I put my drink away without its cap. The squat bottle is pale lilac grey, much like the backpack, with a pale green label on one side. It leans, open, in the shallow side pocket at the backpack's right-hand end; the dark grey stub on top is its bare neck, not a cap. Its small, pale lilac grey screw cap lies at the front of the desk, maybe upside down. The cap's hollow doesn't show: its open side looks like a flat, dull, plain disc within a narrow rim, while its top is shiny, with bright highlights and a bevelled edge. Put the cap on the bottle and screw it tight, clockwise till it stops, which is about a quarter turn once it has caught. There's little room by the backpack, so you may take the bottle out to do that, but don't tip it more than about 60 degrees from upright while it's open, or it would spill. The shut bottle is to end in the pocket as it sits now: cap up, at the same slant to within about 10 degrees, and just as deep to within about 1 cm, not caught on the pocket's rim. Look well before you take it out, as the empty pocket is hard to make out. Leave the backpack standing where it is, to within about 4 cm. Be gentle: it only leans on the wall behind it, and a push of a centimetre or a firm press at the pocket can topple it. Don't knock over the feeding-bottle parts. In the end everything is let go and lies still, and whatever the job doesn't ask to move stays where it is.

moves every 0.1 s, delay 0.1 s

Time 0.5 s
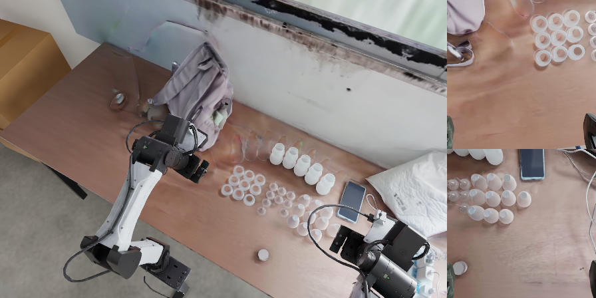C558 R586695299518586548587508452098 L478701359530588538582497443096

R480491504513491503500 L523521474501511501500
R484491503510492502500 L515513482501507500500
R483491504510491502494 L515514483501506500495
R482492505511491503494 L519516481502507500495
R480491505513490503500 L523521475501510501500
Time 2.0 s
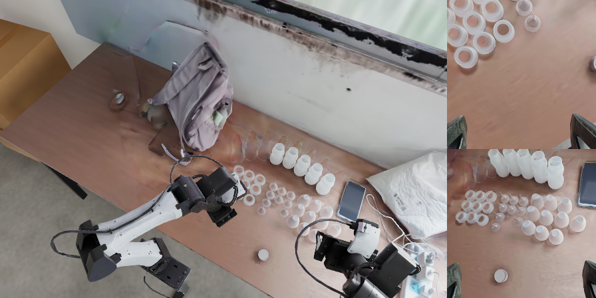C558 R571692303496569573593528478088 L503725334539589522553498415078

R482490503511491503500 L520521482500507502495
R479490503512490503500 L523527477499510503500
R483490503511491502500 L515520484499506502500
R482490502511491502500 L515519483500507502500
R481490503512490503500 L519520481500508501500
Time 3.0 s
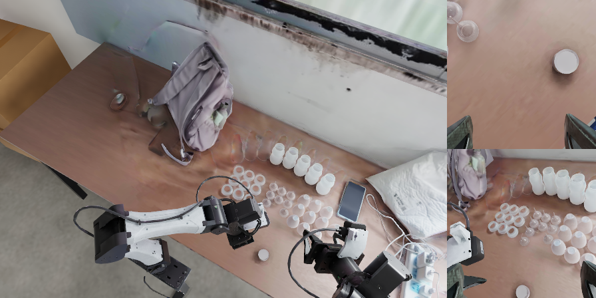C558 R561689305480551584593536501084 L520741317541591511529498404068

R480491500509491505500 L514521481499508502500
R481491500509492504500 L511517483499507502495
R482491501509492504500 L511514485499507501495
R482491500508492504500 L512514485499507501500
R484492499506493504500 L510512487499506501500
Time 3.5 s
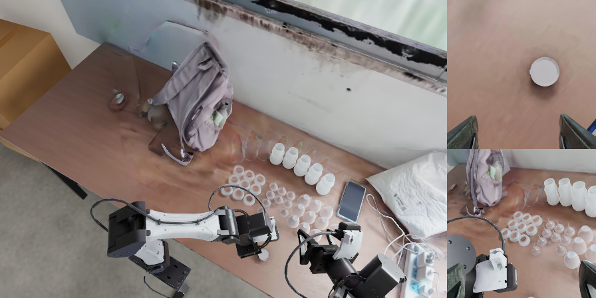C558 R557688306473543586592538511083 L526749311539592506520498402061

R486493499506494503500 L509509488499506500500
R487493499505494503500 L508507489500506500500
R487493499505495503500 L508506490500505500500
R488493499505495502500 L507506490500505500500
R488494499505495502500 L508505491500505499500
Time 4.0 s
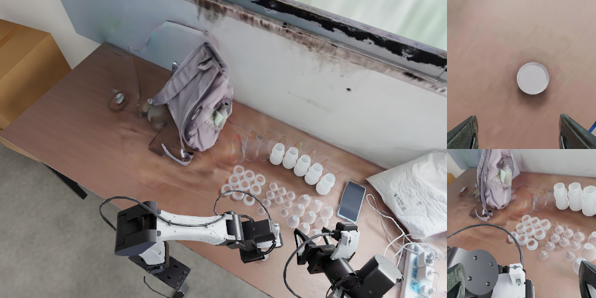C558 R554687307469539587591539515083 L528753308538592504516498401061

R489494499505495502500 L508504491500505499500
R490494499504496502500 L506503493499505499500
R491494498503496502500 L504502495499504500500
R491494498503496502500 L504500495500503499500
R492494498503496501500 L504499496500503499500
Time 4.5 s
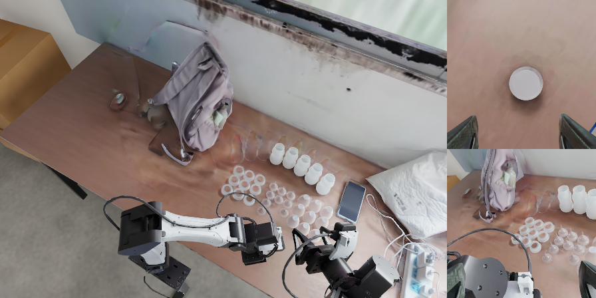C558 R553687307467536587590539518083 L530754306538592503513498401061

R493495498502497501500 L504499496500503499500
R494496498502497501500 L504499497
R496497499 L504499497
R497498499 L503498497
L502498498
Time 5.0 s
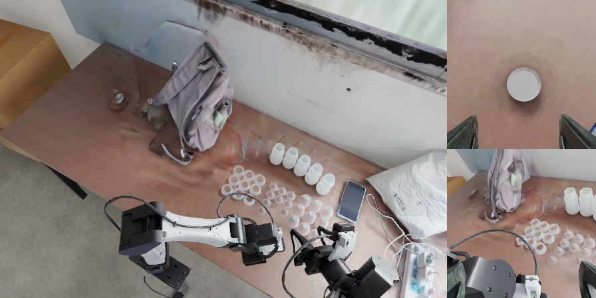C558 R551686307464534587589540521083 L530755306538592502512498401061

L502498499
L502498500
L502498500
L502498500
L502498500
L502498500
L501499501
L501499501
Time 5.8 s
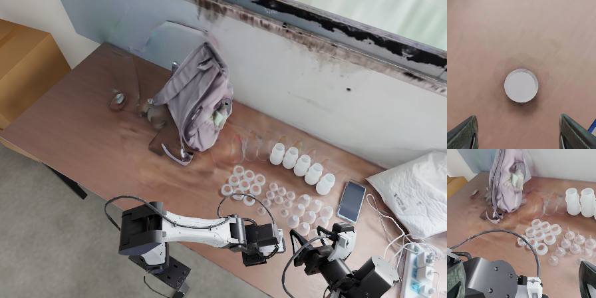C558 R551685307464534587589540522083 L530754305539592502511498401061

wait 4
L504511500
L508522499
L508531499
L503536498500501503500
L496534497499501504500
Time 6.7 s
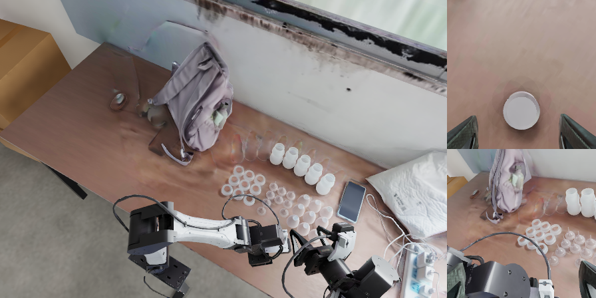C558 R551685307464534587589540522083 L537759306543590502510498401061

L491531497499501505500
L490525497500500505500
L490522498500500504500
L489518498500500504500
L488514499500500504500
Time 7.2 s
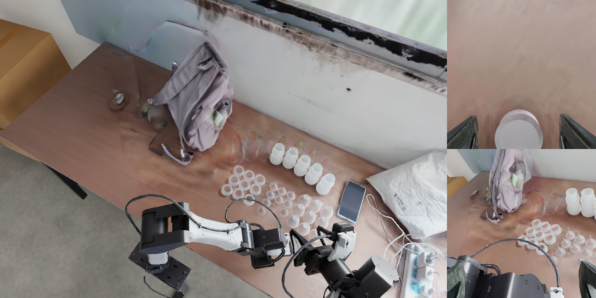C558 R551685307464534587589540522083 L539766305542591502510497401061

L488511499500500504460
L488510499500500504460
L488510499500500504460
L488510499500500504467
L488510499500500504467
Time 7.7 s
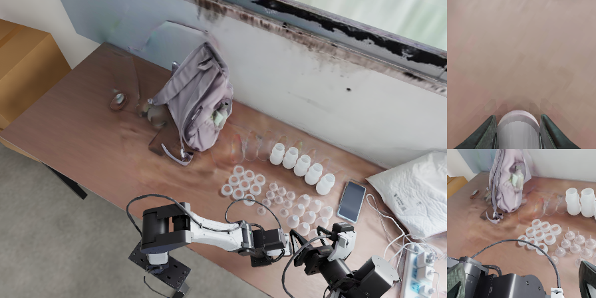C558 R551685307464534587589540522083 L539767305542591501510497401033

L489510499500500504467
R496499501502499500500 L488495499499499503490
R492498502504497501500 L486479500498499503490
R490498502506495502500 L488464501498498501490
R492500500504496503500 L499465501498498497490
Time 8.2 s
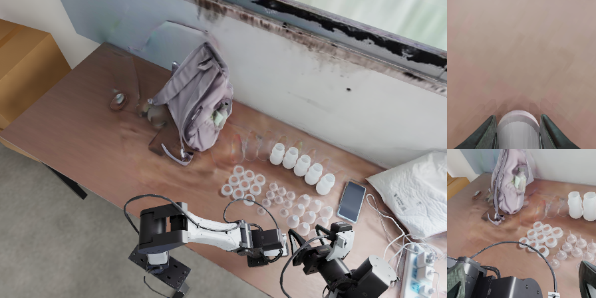C558 R550685307463531587589538524083 L533766305535594501510497401033

R489500500504495505494 L507454505495494490490
R486497501506494505494 L503448507492491488490
R484497500507493505500 L498445509490489487490
R483498500506492506500 L496443510488487486490
R483498500506491507500 L492445509486486487490
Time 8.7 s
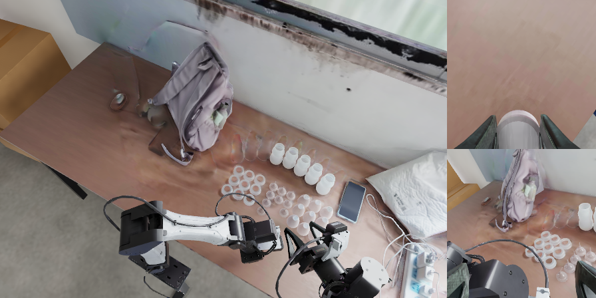C558 R546684308458523588587537533078 L528754305538592496515490402033

R484498499505492506500 L494451507487487488490
R484500499504492507500 L493450507486487487490
R483500499505492507500 L491448507485487487490
R485500499504492506500 L493450507487488487490
R485501499503492507495 L493447506487488486490
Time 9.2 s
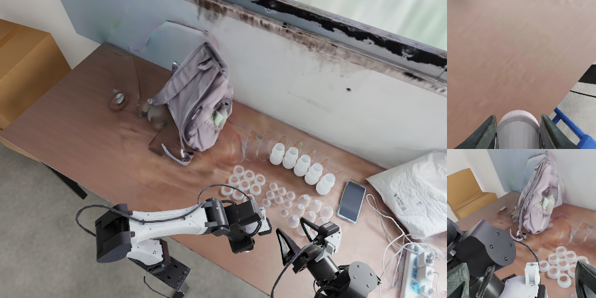C558 R540681309449511585583534545078 L521741308547587489529472408033

R485500500504492506495 L490446507486487487490
R485501499503493506500 L491449507487488488490
R486501499503493507500 L492447507487488486490
R486501500504493506500 L489446506487488487490
R487502500502494506500 L489450506488489488490
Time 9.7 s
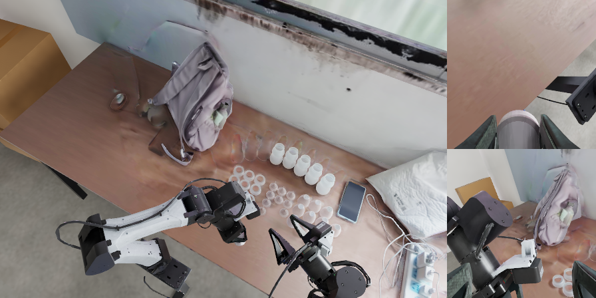C558 R534680309441500581577531556073 L515727311557581483540455420033

R487503501502493507500 L489447505488489486490
R488501501504494506500 L486446505487489486490
R490503502501495506500 L487450504489490487490
R490505504500494507495 L489446504489490486490
R489503506503494506495 L488445503487489486490
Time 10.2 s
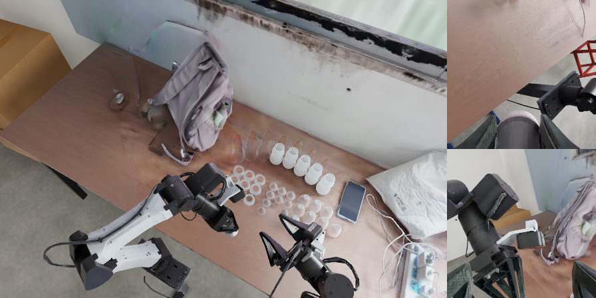C558 R527678308432490573568528567072 L508713314566572481547440436033

R492505506501496506500 L491452503489490487490
R492505507501496507500 L493450500489490486490
R491501507504496506500 L493448499486488486490
R488502508504495507500 L496443498485486485490
R489503509503495508500 L499443496484485484490
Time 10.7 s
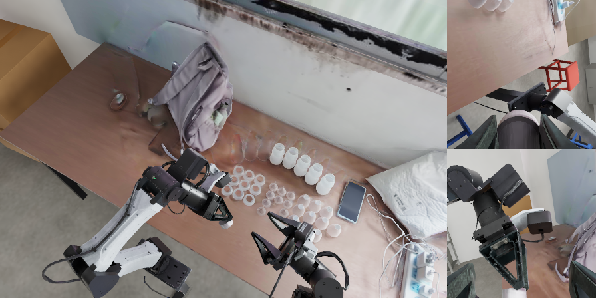C558 R521677308425480563559521578069 L504698317576562481549425455033

R494503509501497507500 L500457493487489488490
R496503509500498507495 L502461492487489489490
R495501507502498506495 L504463494488489490490
R494501506502498505500 L504463493488489491490
R498502506500499505500 L501470492490492493490
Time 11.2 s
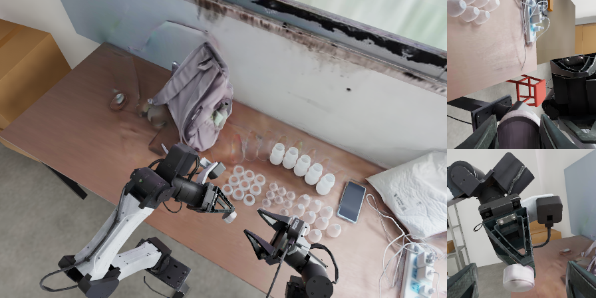C558 R516677309421472554551518584064 L506686317586549485545414475033

R498501506501500504500 L500473491491494494490
R498502506501500504500 L501475492493494494490
R498502505501500504500 L501474492494495493490
R499501505501500504500 L500475492495495494490
R499501505500500504500 L499477493495495494490
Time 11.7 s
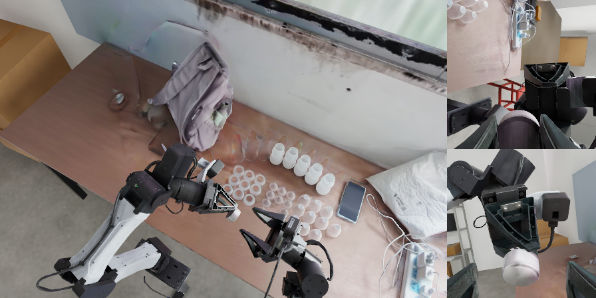C558 R513676310419468550547516587064 L508681316589544487542410488033

R499501505500500503500 L500477494496495495490
R499500505501500503500 L499477494496494495490
R501500504501501503500 L498480495497495496490
R502500505499502503500 L496483496499496496490
R503499504499502503500 L496484497501497496490
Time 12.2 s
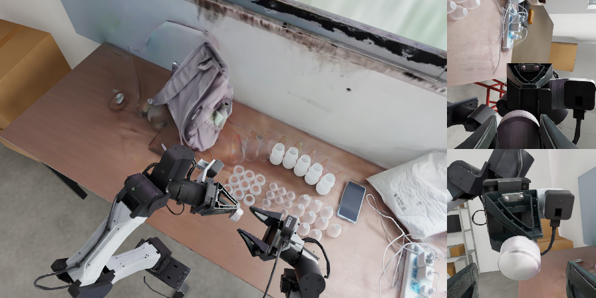C558 R511677310418467547545514588064 L509678315591541488540409496033

R503499503500502503500 L496485497502498496490
R503500503499502502500 L496486497502499497490
R503500504499502502500 L496486497503499497490
R502501503 L497488497503499497490
R502501502 L497493498
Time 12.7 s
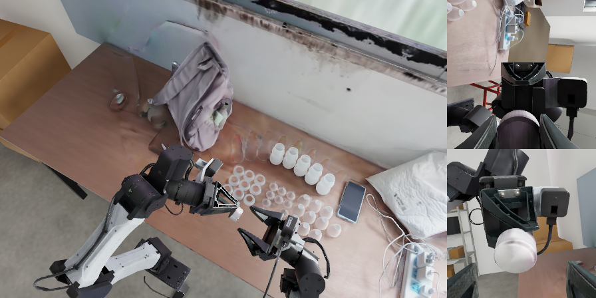C558 R512676311419465547545515588064 L509675315592539490538408496033

R501501502 L499497499
hold
hold
hold
hold
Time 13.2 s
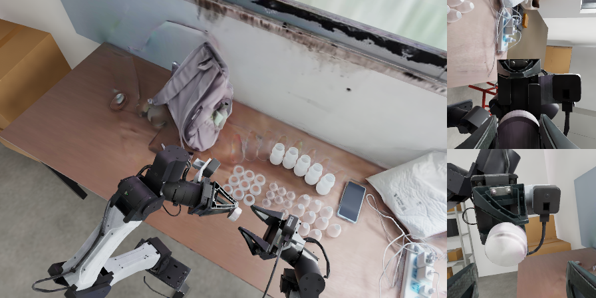C558 R512676311420465549546516587064 L508674314592538491538407495032

R493497499
R487494498501501501500
R486489495504502501500
R489483495508503500500
R492484498508503500500
R493484500507503499500
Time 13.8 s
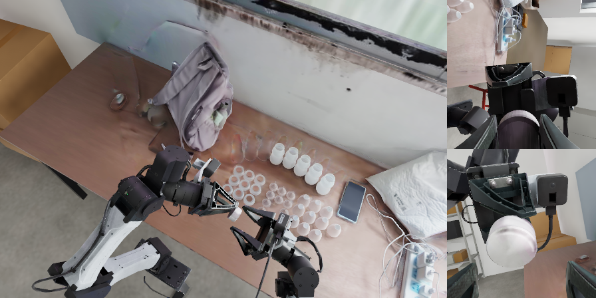C558 R507677312420467549544522587064 L508674314592538491537407495032

R496483500508503499500
R496479499509503499500
R495477499509502500500
R494477500509501500500
R496478500508501499500
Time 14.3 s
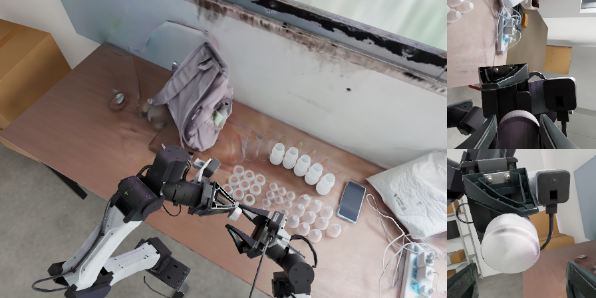C558 R504677313420467550545522586064 L508674314592538491537407495032

R498482500507501499500
R499484499507501499500
R499484498507501499500
R500484498507501499500
R500484498506501500500
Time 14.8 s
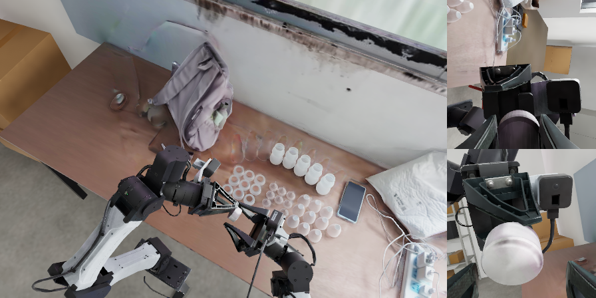C558 R503676314421466550546521586064 L508674314592538491537407495032

R500488498505500500500
R500493498503500500500
R500496498
R500497499
R500498499
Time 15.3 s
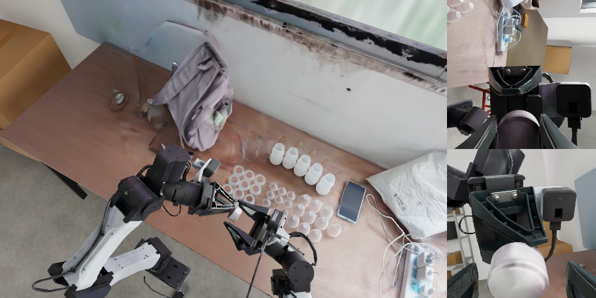C558 R504673313421464550547517587064 L508674314592538491537407495032

hold
hold
hold
hold
R500499499500500500488
R500498499500500500488
